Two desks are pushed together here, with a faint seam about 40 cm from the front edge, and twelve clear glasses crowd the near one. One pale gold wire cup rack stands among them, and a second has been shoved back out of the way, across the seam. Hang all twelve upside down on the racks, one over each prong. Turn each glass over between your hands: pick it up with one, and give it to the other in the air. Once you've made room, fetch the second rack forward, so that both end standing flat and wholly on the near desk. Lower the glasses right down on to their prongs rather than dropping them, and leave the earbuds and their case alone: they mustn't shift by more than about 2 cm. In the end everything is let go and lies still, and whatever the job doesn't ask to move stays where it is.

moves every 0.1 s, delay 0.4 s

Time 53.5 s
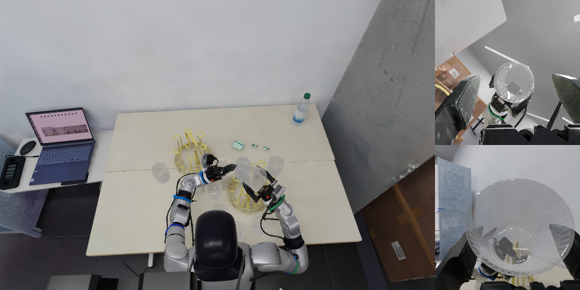C557 R522697344436450558568497573075e562749281 L505710358571430501438436454081e453739319

R505493501506505505490 L509492494499504495500
R505494501505505505490 L510490493500504496500
R505493501506505506490 L511489492500504496500
R503495501505504504490 L510489493501503498500
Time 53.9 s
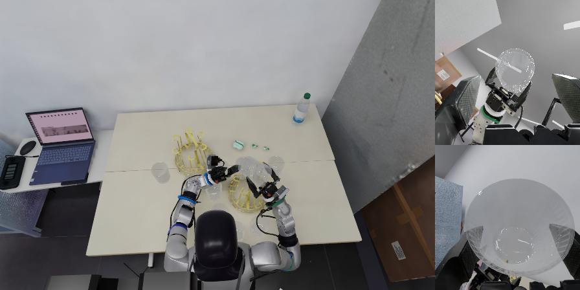C557 R525692345446438557574497567075e557753284 L507709358567426502433438459081e457739319

R502497501503503503490e499500502 L509488494
R502497501503502503490e501499501 L509486493502502498500
R501497500503502503490 L508487493502502498500
L506489493502502498500
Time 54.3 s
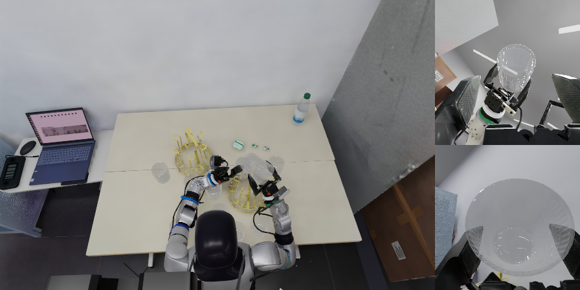C557 R527690345454431556578498562075e554755286 L509708357565424503431439461081e459739319

L505493494502503499500
L505493493502503499500
L505494493502503499500
L505495493502503499500
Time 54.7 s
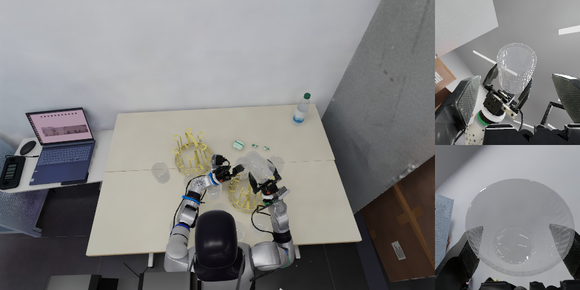C557 R527689346458428555580499560075e553755287 L511706357565424503431439460081e460739319

L504496494
L502497496
L501499498
hold
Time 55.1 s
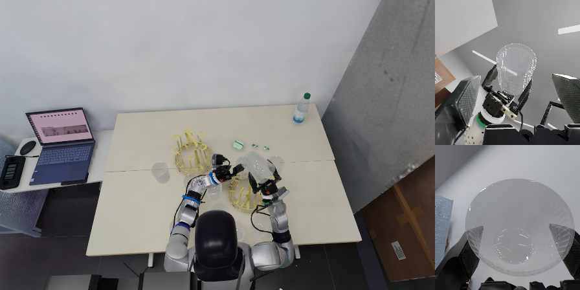C557 R527689345458428555580499560075e553755287 L511705357564423502430440461081e460739319

hold
hold
hold
L502496501
